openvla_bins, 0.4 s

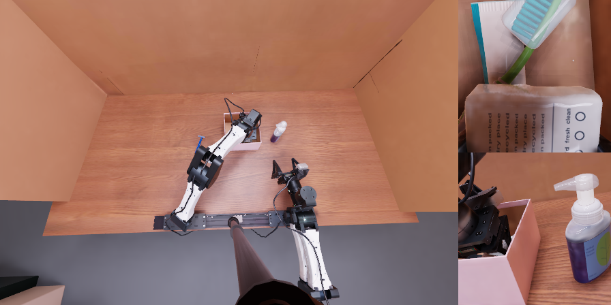R 247 44 756, -21 -87 45, 96 -10 26, 91. L 101 -100 934, 18 -2 98, 98 0 -18, 53. Camera 894, 0 -33 -94

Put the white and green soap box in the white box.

128 128 128 128 128 128 255 129 127 127 128 128 128 127
